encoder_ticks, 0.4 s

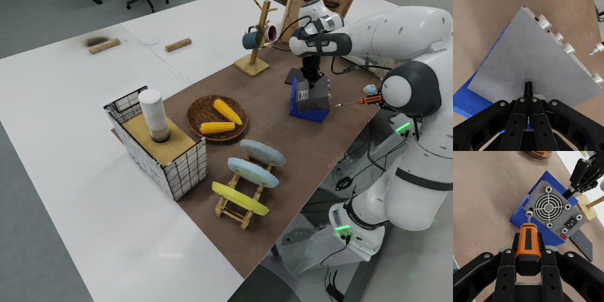R joints 8 -42 76 -151 133 190 -112, 241 12 174, 72 45 -52, 69 -49 53, 25. L joints 8 21 -40 -100 -7 101 82, 481 73 133, -35 -17 -92, -89 36 28, 0. Camera 254 958 743, 34 -44 -83, -72 -69 8
2141,1566,2908,329,3563,4206,771,25,2141,2282,1593,910,1964,3202,2984,0

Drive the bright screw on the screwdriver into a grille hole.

2091,1561,2942,343,3561,4195,772,0,2144,2272,1591,886,1948,3229,2982,0
